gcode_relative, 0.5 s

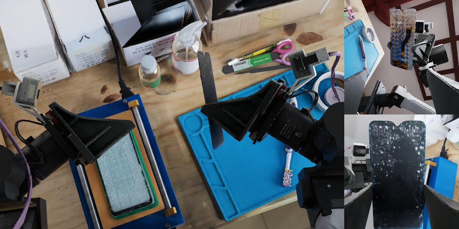R 282 -169 246, 85 53 -7, 20 -44 -88, 72. L 307 -15 259, 31 -95 0, -30 -10 95, 87. Camera 94 -15 952, 27 -11 -96, -38 -93 0

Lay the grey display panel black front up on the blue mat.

T1 G91 G1 X-5.3 Y-7.6 Z-38.8 A-11.2 B3.5 C-4.7 S61.3
T2 G91 G1 X43.9 Y30.1 Z6.2 A8.2 B-2.2 C10.0 S86.7
